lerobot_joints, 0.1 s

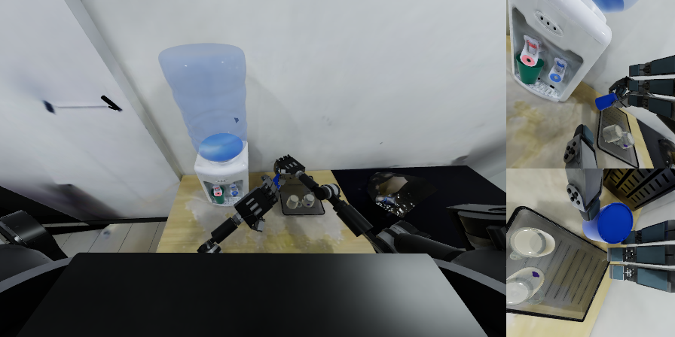R joints 116 -61 -111 -65 43 7 -20, 597 -180 155, -13 -4 -99, -97 21 12, 41, tips -107 -60 135, -125 -130 132, -81 -125 131, -58 -144 124. L joints -65 -99 -69 94 -133 -27 17, 378 -35 265, 58 18 -80, 81 -24 54, 101, tips -110 48 141, -149 162 135, -124 182 133, -98 200 125. Torso joints 105. Base. Camera 40 1 891, 66 0 -75, 0 -100 1
{"right_j1.pos": 116.4, "right_j2.pos": -60.7, "right_j3.pos": -111.5, "right_j4.pos": -64.7, "right_j5.pos": 42.6, "right_j6.pos": 7.4, "right_j7.pos": -20.3, "right_grip.pos": 36, "right_thumb_x.pos": -107.0, "right_thumb_y.pos": -60.0, "right_thumb_z.pos": 135.0, "right_index_x.pos": -124.5, "right_index_y.pos": -130.4, "right_index_z.pos": 132.2, "right_middle_x.pos": -80.5, "right_middle_y.pos": -125.2, "right_middle_z.pos": 131.1, "right_ring_x.pos": -57.9, "right_ring_y.pos": -144.5, "right_ring_z.pos": 124.5, "left_j1.pos": -65.2, "left_j2.pos": -98.7, "left_j3.pos": -69.0, "left_j4.pos": 93.6, "left_j5.pos": -132.7, "left_j6.pos": -26.5, "left_j7.pos": 16.8, "left_grip.pos": 89, "left_thumb_x.pos": -110.2, "left_thumb_y.pos": 48.3, "left_thumb_z.pos": 141.3, "left_index_x.pos": -149.4, "left_index_y.pos": 161.7, "left_index_z.pos": 135.1, "left_middle_x.pos": -123.8, "left_middle_y.pos": 182.0, "left_middle_z.pos": 133.2, "left_ring_x.pos": -97.7, "left_ring_y.pos": 200.5, "left_ring_z.pos": 125.3, "t1.pos": 105.3, "forward.pos": 0.0, "left.pos": 0.0, "turn_left.pos": 0.0}

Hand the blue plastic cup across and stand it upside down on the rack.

{"right_j1.pos": 120.0, "right_j2.pos": -57.5, "right_j3.pos": -111.9, "right_j4.pos": -65.8, "right_j5.pos": 35.1, "right_j6.pos": 14.9, "right_j7.pos": -24.2, "right_grip.pos": 34, "right_thumb_x.pos": -107.4, "right_thumb_y.pos": -60.0, "right_thumb_z.pos": 135.0, "right_index_x.pos": -125.2, "right_index_y.pos": -131.3, "right_index_z.pos": 132.4, "right_middle_x.pos": -80.1, "right_middle_y.pos": -124.7, "right_middle_z.pos": 130.9, "right_ring_x.pos": -57.8, "right_ring_y.pos": -144.2, "right_ring_z.pos": 124.4, "left_j1.pos": -65.2, "left_j2.pos": -98.7, "left_j3.pos": -69.0, "left_j4.pos": 93.6, "left_j5.pos": -132.7, "left_j6.pos": -26.5, "left_j7.pos": 16.8, "left_grip.pos": 88, "left_thumb_x.pos": -110.2, "left_thumb_y.pos": 48.3, "left_thumb_z.pos": 141.3, "left_index_x.pos": -149.7, "left_index_y.pos": 162.1, "left_index_z.pos": 135.0, "left_middle_x.pos": -123.8, "left_middle_y.pos": 182.0, "left_middle_z.pos": 133.2, "left_ring_x.pos": -97.8, "left_ring_y.pos": 200.5, "left_ring_z.pos": 125.2, "t1.pos": 105.3, "forward.pos": 0.0, "left.pos": 0.0, "turn_left.pos": 0.0}
